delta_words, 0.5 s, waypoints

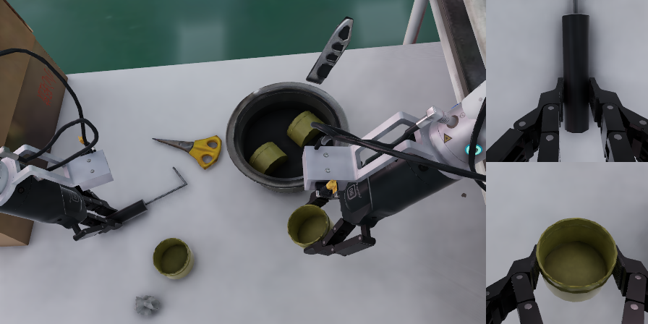R 7 602 192, -60 80 -8, 0 10 99, 61. L -349 685 256, 23 97 11, 43 0 -90, 22. Camera 701, -14 88 46, 99 15 0

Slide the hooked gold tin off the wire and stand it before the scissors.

R right 2 down 5 near 5 tipnear 2 cw 1 tipright 2 close 11 L away 1 tipaway 0 close 11
